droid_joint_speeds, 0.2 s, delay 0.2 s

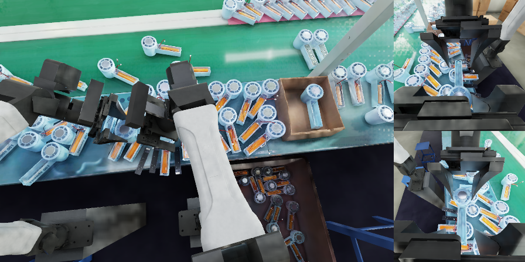R joints 9 80 64 -60 -42 -66, 248 -107 146, 8 69 -72, 99 -15 -3, 72. L joints -23 96 74 -51 53 68, 272 -7 138, -16 -80 -58, -98 18 2, 56. Camera 71 -192 671, 32 -3 -95, -10 -100 0

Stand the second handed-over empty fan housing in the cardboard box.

[0.07, 0.01, -0.06, 0.13, 0.04, 0.08, 0.01, 0.00, 0.00, 0.00, 0.00, 0.00, 0.00, 0.46]
